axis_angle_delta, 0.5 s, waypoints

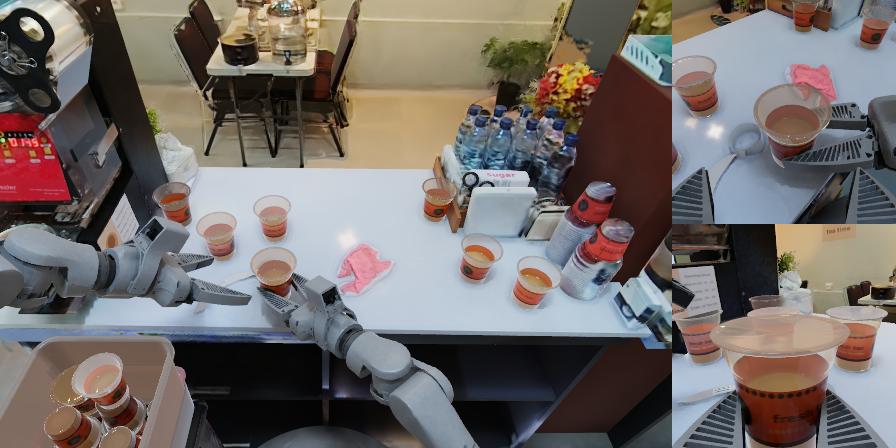R 529 106 71, 73 64 -25, 65 -76 -6, 66. L 475 189 154, 50 -54 -68, -73 -68 0, 119. Camera -41 -8 787, 73 -2 -68, -1 -100 2

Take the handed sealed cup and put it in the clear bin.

right position: -1.3 2.3 0.1; rotation: -0.07 -0.36 0.93 2.7; gripper: 6.2
left position: 0.8 -1.3 0.7; rotation: 0.01 -0.21 -0.98 0.9; gripper: 12.0
